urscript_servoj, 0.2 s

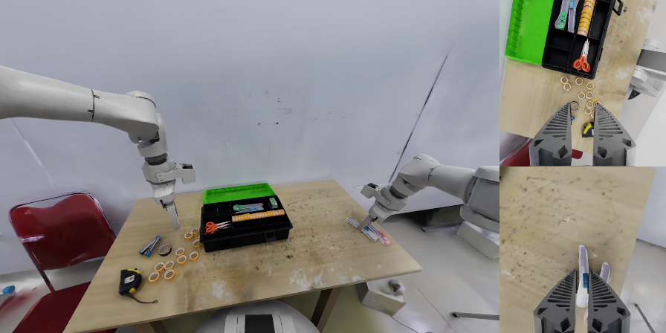R joints -6 -47 -80 -37 32 -37 52, 456 -483 20, 21 12 -97, 50 -87 0, 26. L joints -47 52 130 -104 -54 60 -44, 348 288 187, 0 0 -100, -91 -41 0, 57. Base. Camera -120 26 672, 87 0 -50, -1 -100 -1
servoj([-0.0964, -0.8283, -1.3887, -0.6428, 0.5672, -0.6512, 0.9101]) # right
rq_move(199) # right
servoj([-0.8181, 0.9133, 2.2630, -1.8165, -0.9399, 1.0526, -0.7712]) # left
rq_move(134) # left
set_base([0.000, 0.000, 0.0000])

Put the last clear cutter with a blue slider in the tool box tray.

servoj([-0.0917, -0.8065, -1.3894, -0.5949, 0.5618, -0.6458, 0.9283]) # right
rq_move(211) # right
rq_move(131) # left
set_base([0.000, 0.000, -0.0007])
